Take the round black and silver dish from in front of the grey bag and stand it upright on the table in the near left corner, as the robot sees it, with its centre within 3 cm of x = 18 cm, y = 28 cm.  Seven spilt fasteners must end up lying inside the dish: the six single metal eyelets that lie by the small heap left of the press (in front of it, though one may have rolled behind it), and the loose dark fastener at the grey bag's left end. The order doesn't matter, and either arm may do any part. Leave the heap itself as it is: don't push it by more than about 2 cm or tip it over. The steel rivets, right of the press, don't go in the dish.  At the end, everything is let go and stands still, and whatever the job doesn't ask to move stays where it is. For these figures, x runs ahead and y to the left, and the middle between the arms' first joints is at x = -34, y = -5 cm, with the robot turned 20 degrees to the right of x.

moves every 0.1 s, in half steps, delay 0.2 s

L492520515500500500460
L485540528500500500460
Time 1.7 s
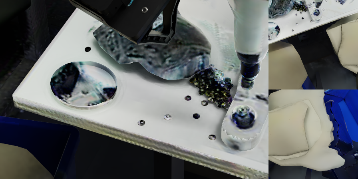C545 R593610289532588535573500432099 L494611384532589533573500431098

L479560543500498500460
L480562549502500498466
L486550550505502495475
L490550555507504493491
L493554559505504493500
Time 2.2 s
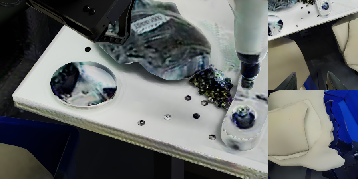C545 R593610289532588535573500432099 L490622390528591532575500434030

L493562561504504496500
L499544546504504496500
L499544546504504496500
L498546549505502493500
L493564557
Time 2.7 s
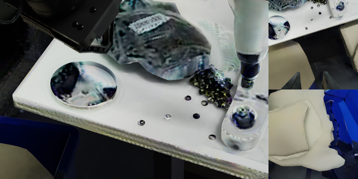C545 R593610289532588535573500432099 L486633399528590533576501435026

L497552543
L499548544502502496500
L500548550504502496500
L495564557
L495552541
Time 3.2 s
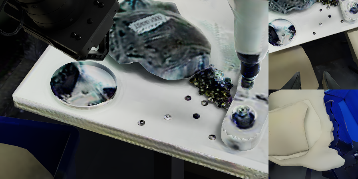C545 R593610289532588535573500432099 L485643407528590534577501436026

L497552541502500496500
L497550545504500496500
L496562551
L494574551
L497568545
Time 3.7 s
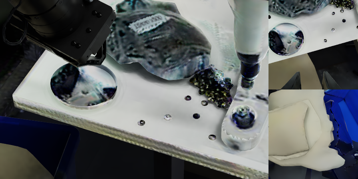C545 R593610289532588535573500432099 L483654416527590535578501437026

L499556540
L502544534503502494500
L503538526
L502534520
L502530514
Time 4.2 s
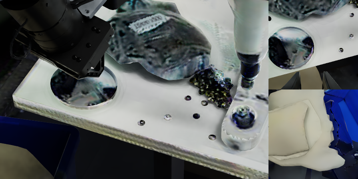C545 R593610289532588535573500432099 L482666424527590535578501438026

L501526510
L501524506
L502526504
L502528502
L502530502
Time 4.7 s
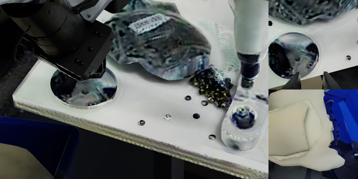C545 R593610289532588535573500432099 L482670427527589536578501438026

L502526500496502496500
L502520498
L502514496
L501512494
L499514492494502497500
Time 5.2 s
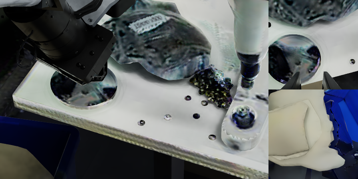C545 R593610289532588535573500432099 L482672428527589537578502438026

L499514492
L499510494
L499504494
L502500496
hold
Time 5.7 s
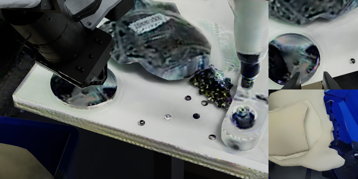C545 R593610289532588535573500432099 L482674428529589535578499437026

hold
hold
hold
hold
hold
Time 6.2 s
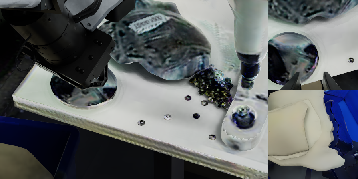C545 R593610289532588535573500432099 L482674427529589534578499437026

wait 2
L509510505
L519524508
L527536511
L527538511
L525534511
L515520510506496501500
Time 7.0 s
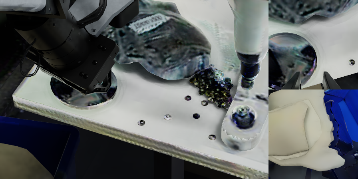C545 R593610289532588535573500432099 L484678428529590532577498436026

L510516513506496501500
L505516511504496502500
L505518511504496502500
L505520509
L505518507
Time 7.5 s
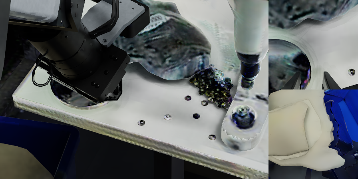C545 R593610289532588535573500432099 L487682428530590533577498436026

L505516507
L503514506
L503512506
L503512506
L502510504
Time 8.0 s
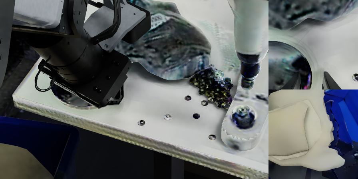C545 R593610289532588535573500432099 L487684429530590533577498436026

L502510504
L502508502
L502506504
L502506502
L502506502
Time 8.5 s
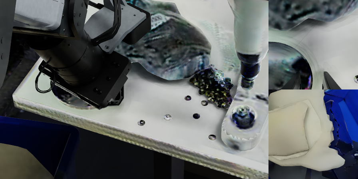C545 R593610289532588535573500432099 L487685429530589533577498436026

L502506502
L500504502
hold
hold
hold
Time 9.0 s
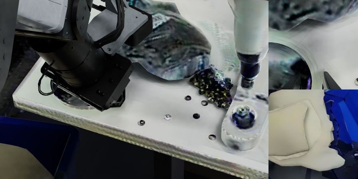C545 R593610289532588535573500432099 L487686429529589534578499437026

hold
hold
L500500500500500500474
L500500500500500500474
L500500500500500500490
hold
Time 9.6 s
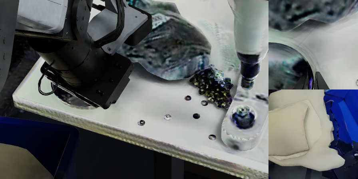C545 R593610289532588535573500432099 L487686430528589535578500437007

L500482500502500500500
L500466500506500499500
L500448500508500497496
L500432500512500497496
L486430498510500497496
L471440493506500499496
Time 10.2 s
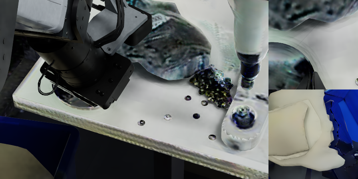C545 R593610289532588535573500432099 L487685429528589535578500437004

L461466496498502500496
L452486500494502501496
L464488502
L483492510
L495502513502506498496
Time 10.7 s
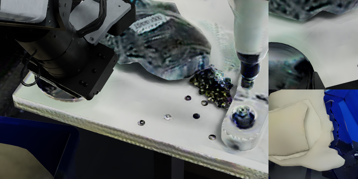C545 R593610289532588535573500432099 L481680428527590535579500439004

L501500512502506498496
L500504514502504498496
L502500518506504497496
L502498520505504495496
L502500520507504495496
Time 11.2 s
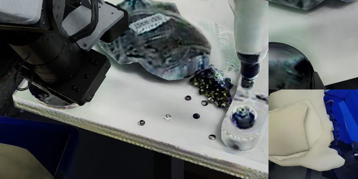C545 R593610289532588535573500432099 L480683428527591532579499439004

L502502518506504497496
L500498516506504497496
L500500514506504497496
L499500512506504497496
L499500510504504498496
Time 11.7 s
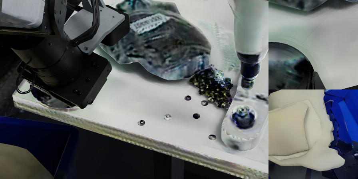C545 R593610289532588535573500432099 L480685429527591533579499438004

L499502508
L499502506
L498502504
hold
hold
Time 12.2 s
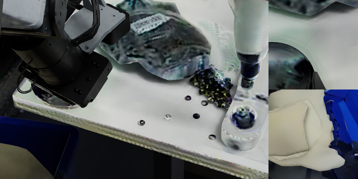C545 R593610289532588535573500432099 L480685430527590534579500438004

hold
hold
hold
hold
hold
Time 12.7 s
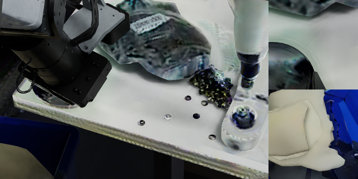C545 R593610289532588535573500432099 L480685430528590534578499437004

hold
hold
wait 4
L500492500502498500517
L500482502504498500517
L501464508510498499514
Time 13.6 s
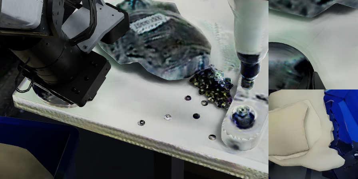C545 R593610289532588535573500432099 L480686431529589534577499437005

L501444512516500498500
L502424518522500497500
L503406522526500497500
L519412508524498495500
L535430492520498496500
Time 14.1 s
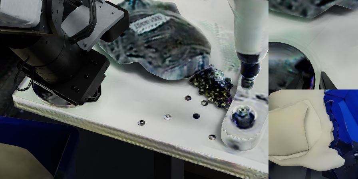C545 R593610289532588535573500432099 L480683431529589536577500437020

L557456471513500492500
L574476457511500491500
L559478471513498492500
L552478482515494492500
L549474492519492492500
